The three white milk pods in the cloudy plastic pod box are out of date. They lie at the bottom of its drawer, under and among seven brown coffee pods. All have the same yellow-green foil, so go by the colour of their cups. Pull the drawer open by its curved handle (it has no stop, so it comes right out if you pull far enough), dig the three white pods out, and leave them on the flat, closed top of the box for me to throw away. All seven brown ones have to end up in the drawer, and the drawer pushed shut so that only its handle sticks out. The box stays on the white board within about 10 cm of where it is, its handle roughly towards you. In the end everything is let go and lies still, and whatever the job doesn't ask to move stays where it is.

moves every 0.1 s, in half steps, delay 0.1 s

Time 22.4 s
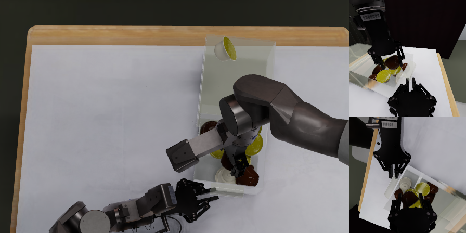C573 R526785313497599487463511592052e591683286 L520790296593526525526500403009e411731226

R502486504
hold
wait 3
R503508514512490505490 L500500498
R504520528525480510490 L500500494
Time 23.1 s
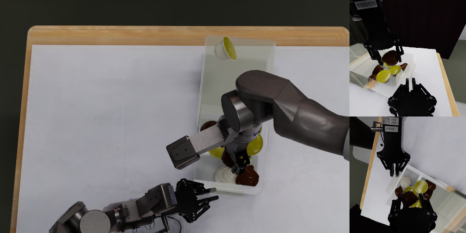C573 R526782315496599490462508592052e593681286 L520790296593526525526500403009e411731226

R508526528531478510490 L498500492
R509526523531480510490 L499500488
R505526524529478510490 L499500488
R504526526529478510490 L501500488
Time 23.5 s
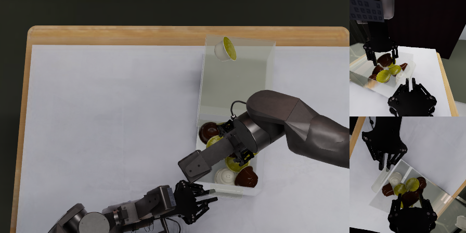C573 R527786322488599511448485584052e598682282 L519790295593526526527500404009e411730225

R491524523525482508490 L501500492
R485520517518486507490 L502500494
R481516515512488505490 L502500496
R483512511510492503490 L502500496
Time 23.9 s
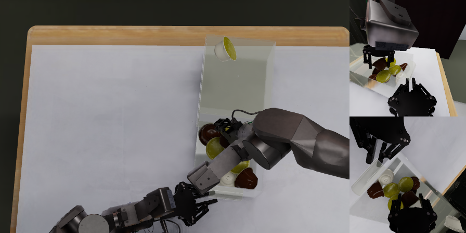C573 R525790326481595525440468573052e600684280 L519790294593526526527500404009e410730225

R483508511508494503490
R484508507506494504490
R487506509506494502490
R486506507506496502490
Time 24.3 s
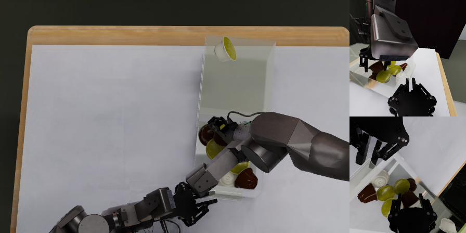C573 R522792329477593529438463569052e599685280 L519790294593526526527500404009e410730225

R484506507506496504490
R488506505506496502490
R494504502
R500504500
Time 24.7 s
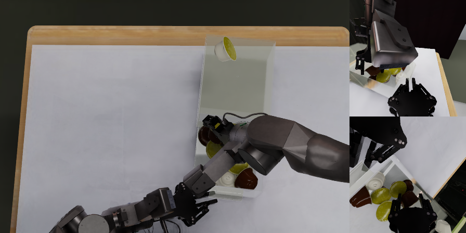C573 R519792330475591532436459565052e598686281 L519790294593526526527500404009e410730225

R502504500
R502504500
R502504500
R502504500
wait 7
R502502498498500500514
R502502498498500500507
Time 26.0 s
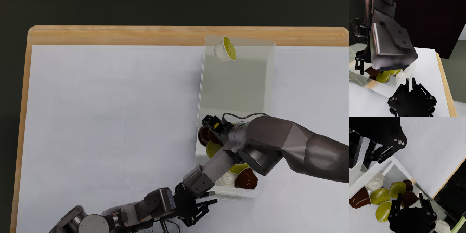C573 R519792330475591533436459565052e597687281 L519790294593526526527500404009e410730225

R502502500500500500505
hold
hold
hold
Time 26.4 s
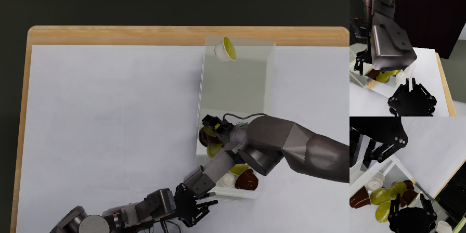C573 R519793330475591532436460565059e598686281 L519790294593526525526500404009e410730225

R512488493496488496500
R525480484493476490500
R539466478493464480510
R540460465490456475510
R529458458492452466507
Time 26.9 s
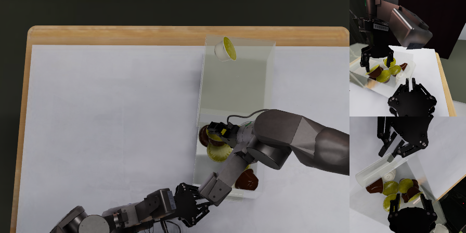C573 R524789324479595521420470553064e599680282 L519790294593526525526500404009e410730225

R521462451495450460500
R505472450497448460500
R503482454497448460500
R498514474493452454500
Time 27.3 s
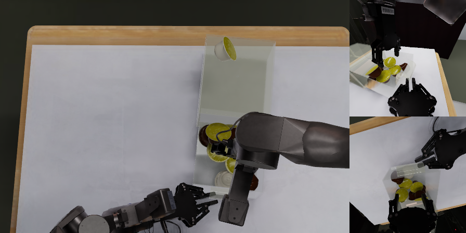C573 R529783314501599513403498522068e593672288 L519790294593526525526500404009e410730225

R492540493493454450500
R488544503496468462500
R490536501496478476500
R498518502497490488500
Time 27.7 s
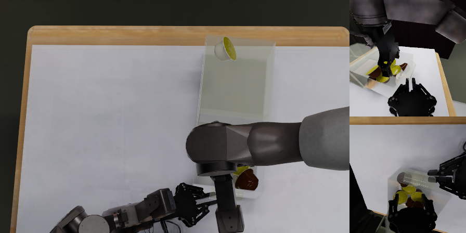C573 R529789312525596512404526495068e575674295 L519790294593526525526500404009e410730225

R498506500
hold
hold
hold
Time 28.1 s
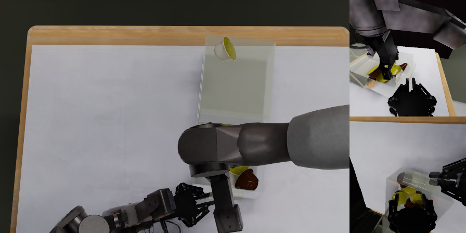C573 R528791312528595512405529492068e571676296 L519790294593526525526500404009e410730225

R504516502
R508530503
R510536503
R508530503
R506524502
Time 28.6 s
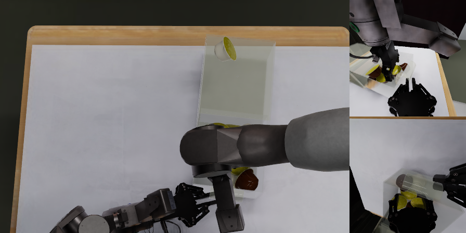C573 R530796313529595512405530492068e570678296 L519790294593526525526500404009e410730225

R504514502
R502512502
R502512504
R502514502
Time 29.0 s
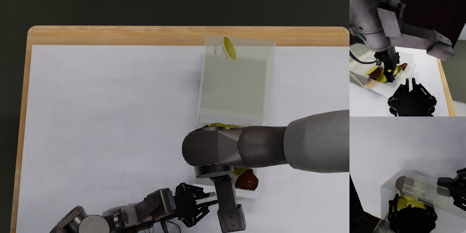C573 R531799313529595512405530492068e570680295 L519790294593526525526500404009e410730225

R504516502
R504516502
R502510502
R498504502500500500460e508512496
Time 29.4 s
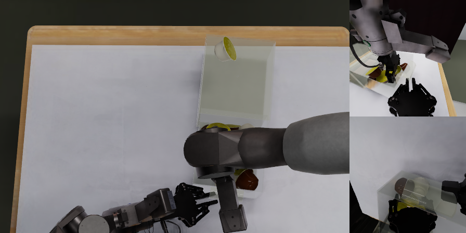C573 R532802313529595512405530492068e570682295 L519790294593526525526500404009e410730225

R498502502500498500460e508512496
R500502500500500502460
R500502500500500502460
R498500500500500500460
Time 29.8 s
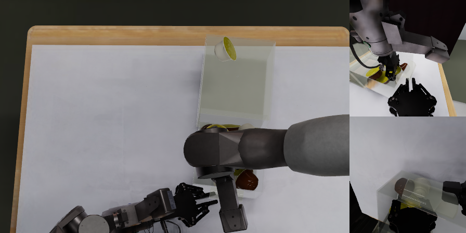C573 R532802314529595512405530491051e570683294 L519791294593526525526500404009e410730225

R498500500500500500460
hold
hold
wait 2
R502484498
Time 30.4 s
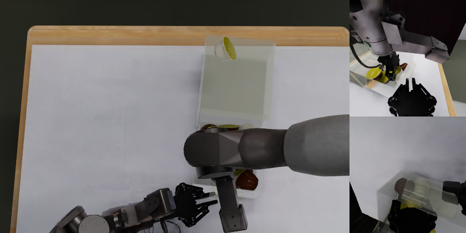C573 R532802314529595512405530492051e571683294 L519791294593526525526500404009e410730225

R504470496
R506454498
R506446502
R506438504
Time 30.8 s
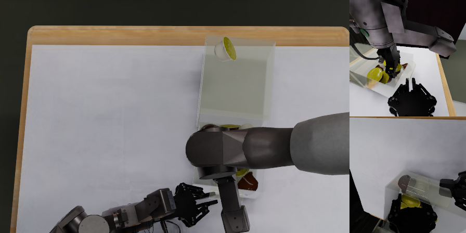C573 R532796312529595512405530491051e573679295 L519791294593526525526500404009e410730225

R504434502
R504458504
R502484506e500480504
R502496502e494488502
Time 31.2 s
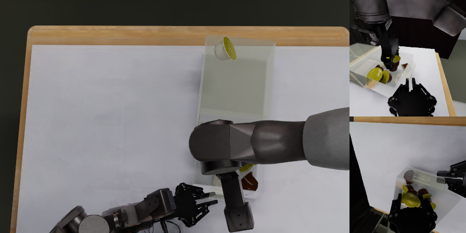C573 R533787313528595512405529491051e577673295 L519791294593526525526500404009e410730225

R500496502
hold
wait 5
R492508495493492512490
R481516491486484525490
